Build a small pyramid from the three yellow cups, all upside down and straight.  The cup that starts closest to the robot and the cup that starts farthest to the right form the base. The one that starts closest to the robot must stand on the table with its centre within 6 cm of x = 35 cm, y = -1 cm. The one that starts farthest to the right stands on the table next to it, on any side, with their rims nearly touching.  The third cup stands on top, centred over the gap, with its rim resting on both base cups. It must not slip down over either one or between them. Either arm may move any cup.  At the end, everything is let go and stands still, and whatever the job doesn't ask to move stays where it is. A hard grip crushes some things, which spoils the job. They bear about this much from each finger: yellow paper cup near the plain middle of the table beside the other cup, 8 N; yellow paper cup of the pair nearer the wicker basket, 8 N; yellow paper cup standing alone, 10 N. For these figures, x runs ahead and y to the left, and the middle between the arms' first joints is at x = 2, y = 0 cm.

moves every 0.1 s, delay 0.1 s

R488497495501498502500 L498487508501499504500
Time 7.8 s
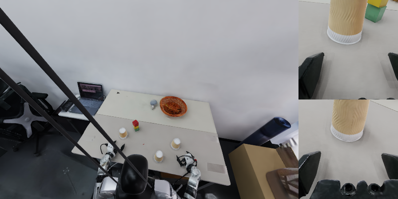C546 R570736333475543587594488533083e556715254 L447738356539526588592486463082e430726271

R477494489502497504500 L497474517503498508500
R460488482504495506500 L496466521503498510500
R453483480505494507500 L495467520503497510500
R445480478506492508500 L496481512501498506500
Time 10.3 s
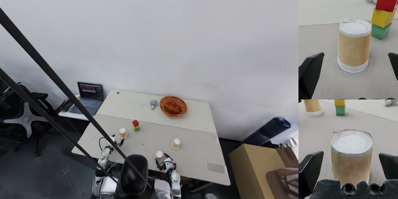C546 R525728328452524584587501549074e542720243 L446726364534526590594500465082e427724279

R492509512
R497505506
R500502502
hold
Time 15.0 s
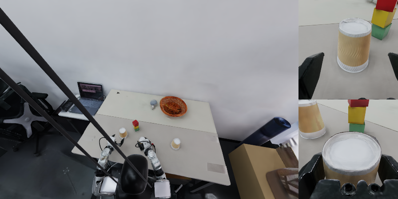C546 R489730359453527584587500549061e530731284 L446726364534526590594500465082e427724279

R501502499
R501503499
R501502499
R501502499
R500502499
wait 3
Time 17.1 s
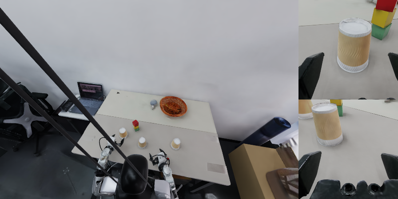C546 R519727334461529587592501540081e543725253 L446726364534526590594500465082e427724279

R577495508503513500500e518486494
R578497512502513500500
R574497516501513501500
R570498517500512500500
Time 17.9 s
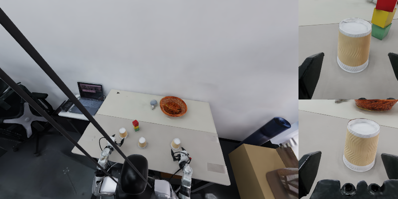C546 R560727341482527594598501519081e552720255 L446726364534526590594500465082e427724279

R509496499
R507495500
R507496500
R507496500
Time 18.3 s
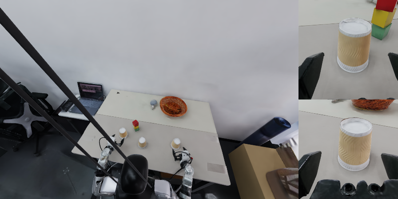C546 R562727341483527595598501517081e553720256 L446726364534526590594500465082e427724279

R505497499
R503497500
hold
hold
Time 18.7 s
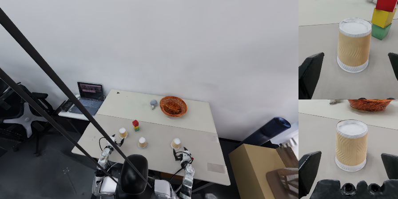C546 R563726341484526595599501516081e553720257 L446726364534526590594500465082e427724279

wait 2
R497504512499500500495
R495507524499500500495
R492513535499499499495
R491517537498500499495
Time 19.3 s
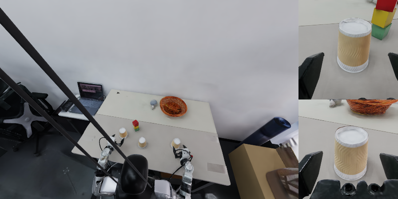C546 R562726348484525596599502516076e554721262 L446726364534526590594500465082e427724279

R492516532
R493514525
R495511513
R496506506
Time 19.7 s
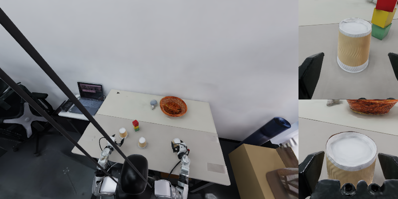C546 R561730357484526595599501516073e554722270 L446726364534526590594500465082e427724279

R497502502
R497500502
R497500502
R496500502
R497500502
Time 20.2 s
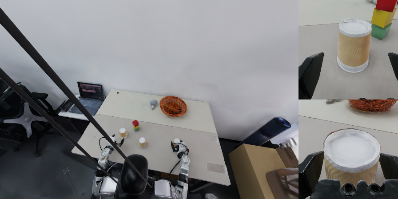C546 R561731357484527595599501516073e554722271 L446726364534526590594500465082e427724279

hold
hold
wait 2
R500500500500500500495
R500500499500500500495
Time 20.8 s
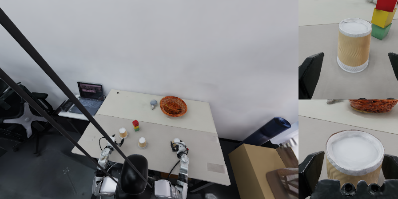C546 R560731358484527595599501516072e553723271 L446726364534526590594500465082e427724279

R500500499500500500495
R500499500500500500495
R500499500500500500495
R500500499500500500495
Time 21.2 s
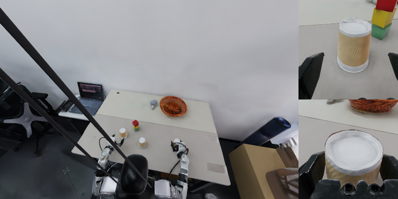C546 R560731358484527595599501516065e553723271 L446726364534526590594500465082e427724279

R500500499500500500495
R500500500500500500495
R501500500500500500495
hold
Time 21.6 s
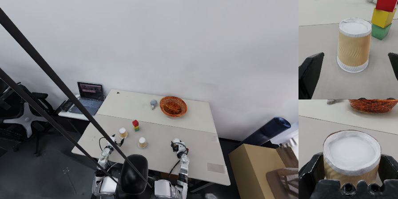C546 R560730358484526595599501516061e554722271 L446726364534526590594500465082e427724279

R495492499500495500508
R489484499500490500500
R470481499500482500500
R455483499500477501500
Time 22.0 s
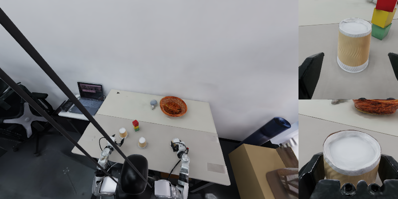C546 R557727357475527593597500526061e555721272 L446726364534526590594500465082e427724279

R439492497500472501500
R432498496499469501500
R429502495500468501500
R430503495500468500500
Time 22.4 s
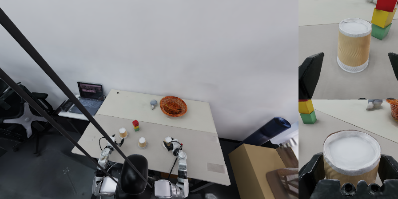C546 R538725357449526582585501553061e556720276 L446726364534526590594500465082e427724279

R436506495499470500500
R441508495499472499500
R452508495499477500500
R460507496499481499500
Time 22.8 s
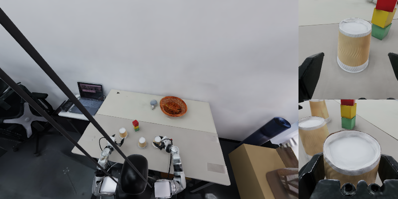C546 R517725357424526559562501579061e554720284 L446726364534526590594500465082e427724279

R477504497499489500500
R489502498499495500500
R497501499
R497500500
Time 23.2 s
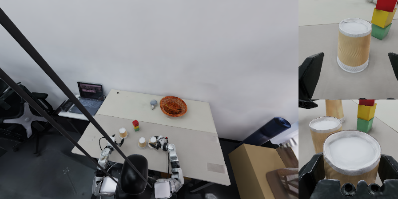C546 R509726356417527550552501586061e552720289 L446726364534526590594500465082e427724279

R498499500
R498499500
hold
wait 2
R497504500
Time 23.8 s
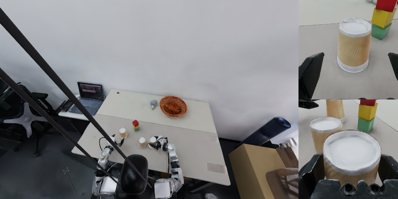C546 R509726356417527549551501586061e552720289 L446726364534526590594500465082e427724279

R496510499
R496513499
R498513499
R499509500
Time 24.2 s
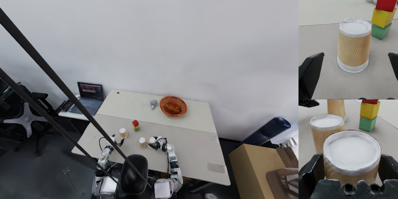C546 R507729356416526548551502586062e551721289 L446726364534526590594500465082e427724279

R500505500
R501503500
hold
hold
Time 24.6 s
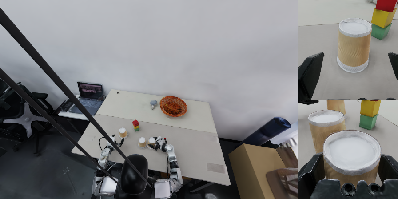C546 R507730356417526549551501586062e550721288 L446726364534526590594500465082e427724280

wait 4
R500501499500500499521 L503504512500500500495
R500501499500500500521 L506507524500500500495
R510497494500500500513 L510511535500500500495
R519494490 L511516537499499500495
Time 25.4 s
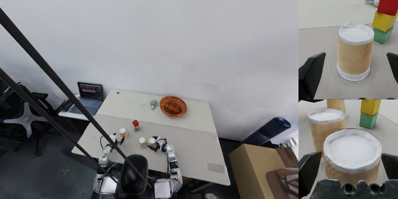C546 R508731356417527549551501586081e551721288 L447726369535525590593500464078e428724283

R533487483 L510515531498499500495
R541482479 L509514524
R540481479 L505509513
R535482482503500502500 L503505506
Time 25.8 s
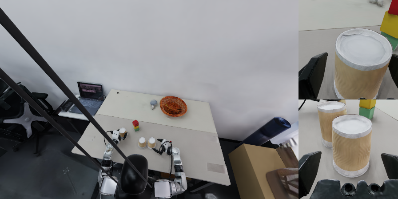C546 R519730349417529548551503586081e556719282 L451730379534526590594499465073e432724292

R521486491503500502500 L502501502
R511491497 L503498502
R504495501 L503498501
R503496501 L502498501
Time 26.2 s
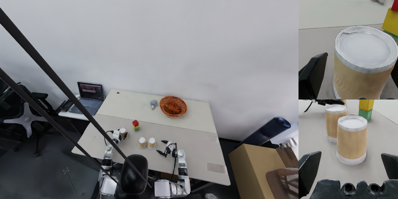C546 R525726345417527548551501586081e558717277 L451731380534527590594499465073e432724293

R503497501 L501499501
R502497501
R502498501
R501498500
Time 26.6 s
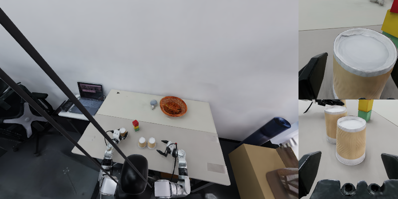C546 R525726345417526549551501586081e558717277 L451730380534527590594499465073e432724293

hold
hold
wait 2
L500500500500500500495
L500500499500500500495
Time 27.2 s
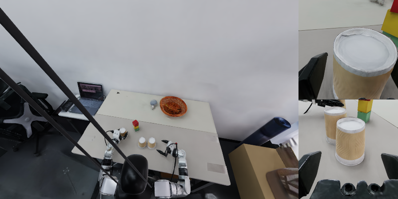C546 R525725345417526549551501586081e559717277 L451731380534527590594499465071e432724293

L500500499500500500495
L500499499500500500495
L500500499500500500495
L500500499500500500495
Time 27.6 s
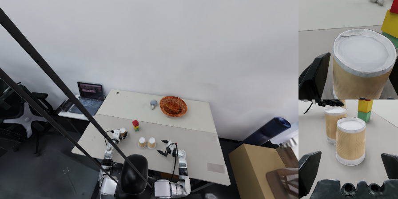C546 R525725345417526549551501586081e559717277 L451730380534526590594499465065e432724293

L500501500500500500495
L500501500500500500495
hold
hold
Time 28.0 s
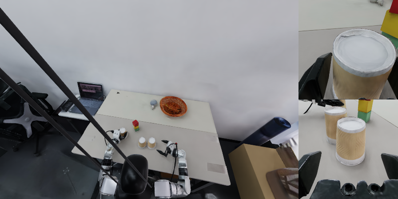C546 R525725345417526549551501586081e559717277 L451730380534526590594499465061e432724293

L501487499500504500508
L502474499500507500500
L513455495500512500500
L523443492500516499500
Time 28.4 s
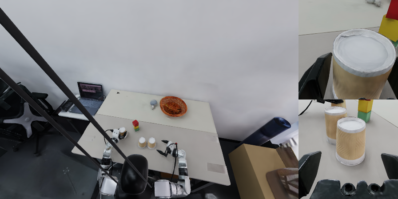C546 R525725345417526549551501586081e559717277 L452723380539526588591501459061e430721296

L541446484500519499500
L552455478499520499500
L564468473498520499500
L568476471498520500500
